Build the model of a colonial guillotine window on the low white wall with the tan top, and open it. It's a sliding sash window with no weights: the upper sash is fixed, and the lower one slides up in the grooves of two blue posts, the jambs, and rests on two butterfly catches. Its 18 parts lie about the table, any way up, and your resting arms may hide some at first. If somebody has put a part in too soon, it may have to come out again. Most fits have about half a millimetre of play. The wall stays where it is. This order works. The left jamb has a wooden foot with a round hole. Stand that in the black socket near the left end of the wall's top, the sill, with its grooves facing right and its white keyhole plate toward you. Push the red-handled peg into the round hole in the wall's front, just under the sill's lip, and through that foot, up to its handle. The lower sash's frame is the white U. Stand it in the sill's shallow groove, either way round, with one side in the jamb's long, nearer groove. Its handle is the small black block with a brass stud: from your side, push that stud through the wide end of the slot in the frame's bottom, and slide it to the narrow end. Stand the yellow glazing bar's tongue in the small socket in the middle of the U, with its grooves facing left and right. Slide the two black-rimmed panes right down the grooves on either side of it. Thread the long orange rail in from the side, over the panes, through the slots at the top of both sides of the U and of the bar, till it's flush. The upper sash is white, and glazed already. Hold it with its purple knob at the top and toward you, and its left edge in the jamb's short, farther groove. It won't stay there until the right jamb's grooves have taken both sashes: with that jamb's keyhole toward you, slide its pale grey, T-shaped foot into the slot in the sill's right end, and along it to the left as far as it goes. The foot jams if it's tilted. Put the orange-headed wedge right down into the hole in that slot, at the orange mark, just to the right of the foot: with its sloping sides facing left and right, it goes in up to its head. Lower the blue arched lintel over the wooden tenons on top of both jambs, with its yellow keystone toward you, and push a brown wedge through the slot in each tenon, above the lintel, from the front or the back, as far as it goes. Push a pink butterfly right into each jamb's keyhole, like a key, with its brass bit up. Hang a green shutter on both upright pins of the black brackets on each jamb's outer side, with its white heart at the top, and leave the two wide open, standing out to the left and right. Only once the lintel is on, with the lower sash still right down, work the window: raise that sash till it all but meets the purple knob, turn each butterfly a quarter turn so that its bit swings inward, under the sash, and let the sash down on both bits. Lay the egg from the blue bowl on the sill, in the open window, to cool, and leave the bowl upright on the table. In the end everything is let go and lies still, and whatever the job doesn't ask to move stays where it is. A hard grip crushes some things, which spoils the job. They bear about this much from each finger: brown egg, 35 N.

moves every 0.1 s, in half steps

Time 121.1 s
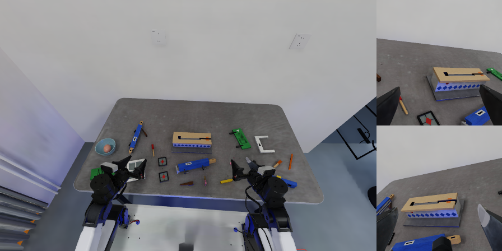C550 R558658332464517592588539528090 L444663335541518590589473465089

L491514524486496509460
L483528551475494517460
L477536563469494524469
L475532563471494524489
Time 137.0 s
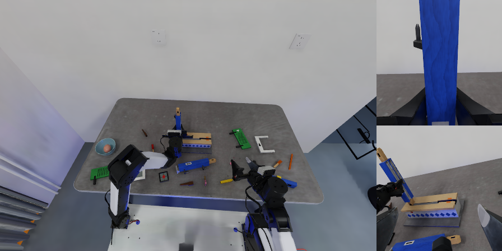C550 R558658332464517592588539528090 L488675396505503600600501495026

L500472498
L500472498
L498476498506496498490
L496484498504496498490
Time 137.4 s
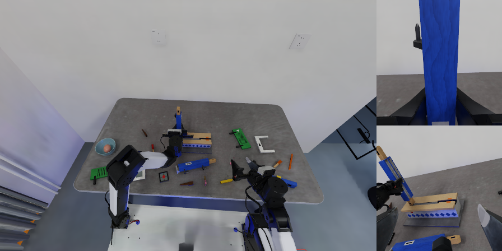C550 R558658332464517592588539528090 L489673396506504600600501494026

L496484498504496498490
L496484498504496498490
L496484498504496498490
L496486500
L496488500
L498494500
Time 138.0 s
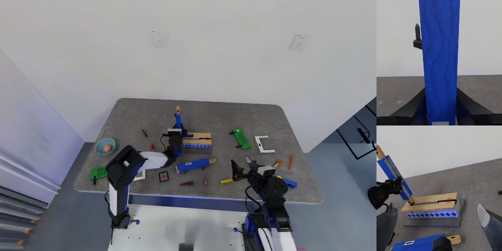C550 R558658332464517592588539528090 L488672396505502600600500495026

hold
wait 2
L500500502
L498502504
L498502502
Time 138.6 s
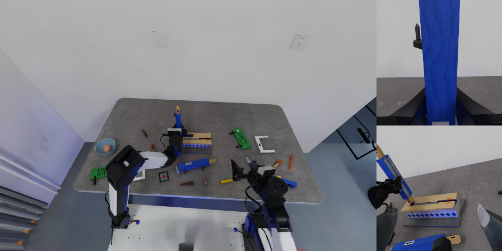C550 R558658332464517592588539528090 L488671396504502600600500496026

L498504502
L498508502
L498512502
L498518500
L498522500
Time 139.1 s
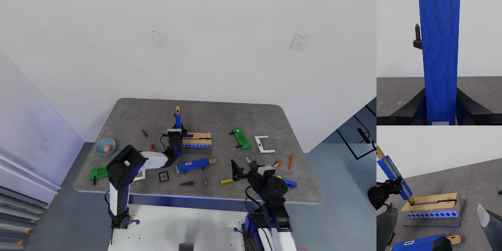C550 R558658332464517592588539528090 L488672396504502600600500496026

L498518500
L498516500
L500520500
L500518500
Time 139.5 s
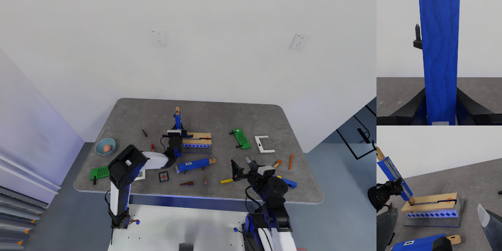C550 R558658332464517592588539528090 L488673396503500600600499497026

L500518500
L500518500494502504490
L500518502494502504490
L500520500494502504490
L500518500494502504490
L500516502494502504490
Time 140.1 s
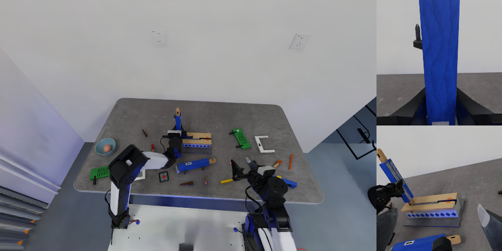C550 R558658332464517592588539528090 L488676396505503600600501495026

L500500502
L500494500
L500494500
L500494500
L500494500
L500494500
L500494500
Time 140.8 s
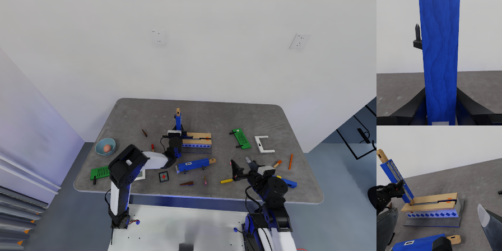C550 R558658332464517592588539528090 L488676396505503600600501495026

L500496500
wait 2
L500506498
L500514498
L500512498
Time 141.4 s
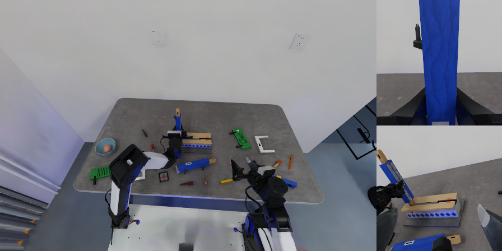C550 R558658332464517592588539528090 L488676396504502600600500496026

L500518500
L500520500
L500522500
L500520500
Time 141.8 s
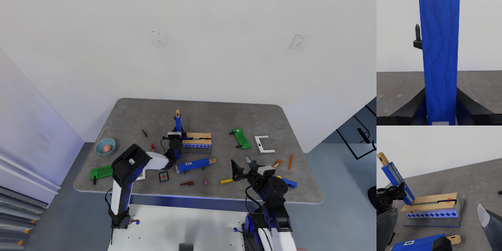C550 R558658332464517592588539528090 L488679396504502600600500496026

L500520500
L500518500
L500514500
L500508500
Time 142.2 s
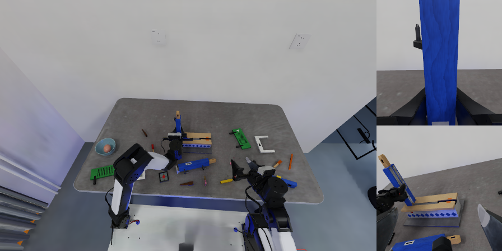C550 R558658332464517592588539528090 L488681396504502600600500496026

L500508500
L500508500
L500508500
L500506500
hold
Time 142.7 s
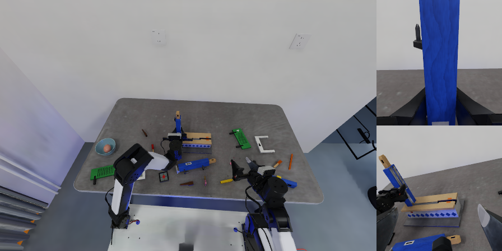C550 R558658332464517592588539528090 L488681396504502600600500496026

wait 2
L502498500
L502496500502500500490
L502496500
L502496500
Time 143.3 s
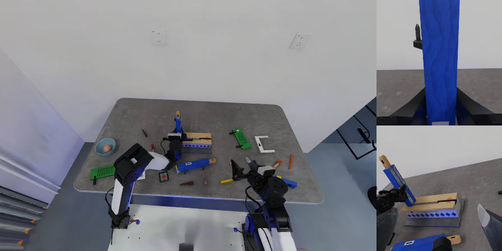C550 R558658332464517592588539528090 L488681396504502600600500496026

L500496500
L502496500
L502496500
L502496500
L500496500
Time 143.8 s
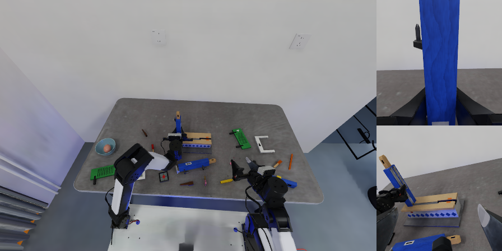C550 R558658332464517592588539528090 L488681396504502600600501496026

L500496500
hold
hold
hold
L500500500
L500504500
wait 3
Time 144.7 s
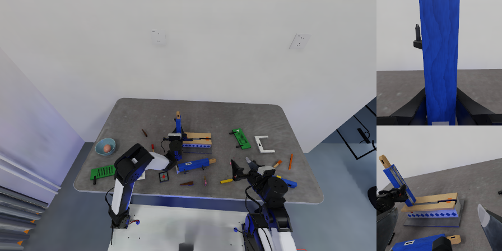C550 R558658332464517592588539528090 L488681396504502600600501496026

hold
hold
L500504500498500500514
L500502500498500500513
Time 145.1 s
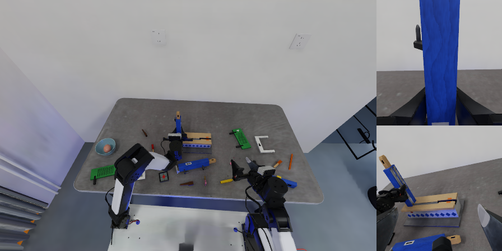C550 R558658332464517592588539528090 L488681396504501600600500496032

L500504500498500500510
L500508500
L498506500
L498506500
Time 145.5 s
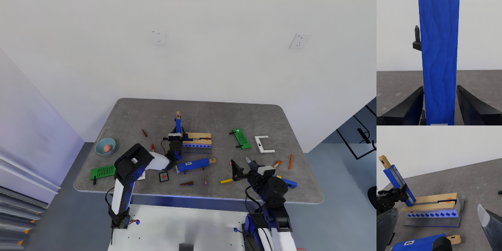C550 R558658332464517592588539528090 L488681396504502600600500496037

L499504486
L499502472
L498500466
L498496468
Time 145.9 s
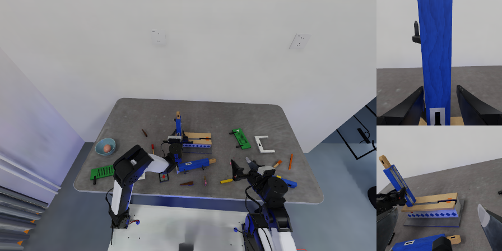C550 R558658332464517592588539528090 L488682391506503600600501494037

L494496470
L497496472
L493500478498498498500
L489504485496496498500
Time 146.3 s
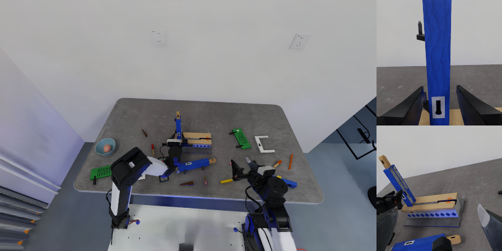C550 R558658332464517592588539528090 L488682386505503600600500495037

L485508491494496500500
L485514491492496500500
L486512493492496500500
L484512495492496498500
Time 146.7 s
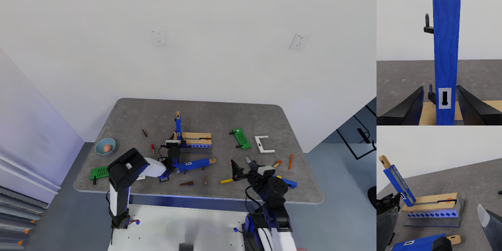C550 R558658332464517592588539528090 L485684385504508600600500496037

L484512495492496498488
L482514495492496498488
L480516493490494501493
L478518491490494501500
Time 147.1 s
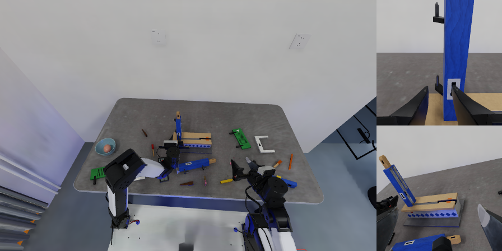C550 R558658332464517592588539528090 L483686384502513599600499498026

L473520489488494499500
L469524490484492499500
L463528488480492499500
L459536484478492499500
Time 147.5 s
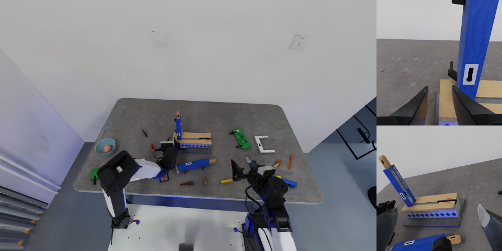C550 R558658332464517592588539528090 L477690381498523597600499503026

L451544479474490497500
L445550475468488496500
L461534484478492497500
L461536482478492497500
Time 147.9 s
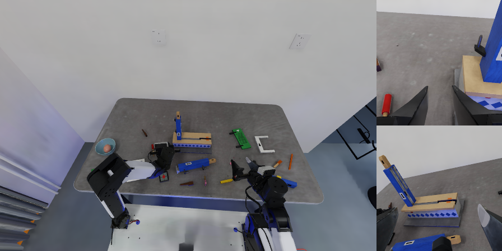C550 R558658332464517592588539528090 L468698378493539592600498509026

L455542478474492497500
L455538480474490497500
L455542478472492497500
L455540478474492497500
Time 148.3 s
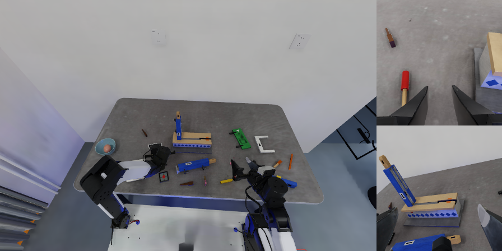C550 R558658332464517592588539528090 L459705374489554583599498515026

L455538478476492499500
L473524485484494499500
L479518489488496499500
L479516489488496499500
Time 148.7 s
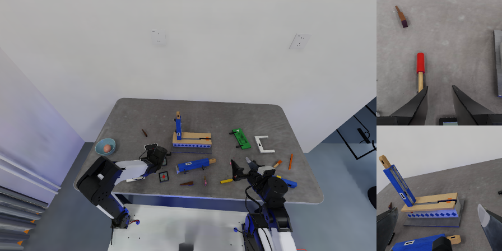C550 R558658332464517592588539528090 L454710371486563576598499518026

L478514491490496499500
L481512491490496501500
L486510493492496500500
L488508495494496500500
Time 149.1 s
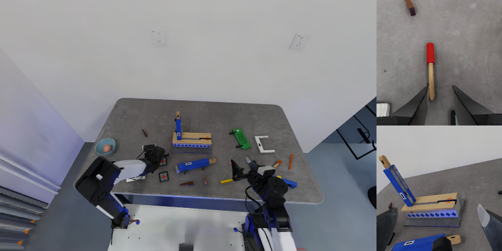C550 R558658332464517592588539528090 L450713369485568571598500521026

L488506497494498498500
L488506497494498498500
L490506497
L494502498
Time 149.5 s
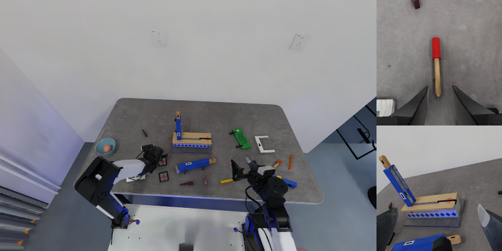C550 R558658332464517592588539528090 L448714368485571569598500521026

hold
L498496502
L498496502
L498496502
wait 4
L497510512500498502500
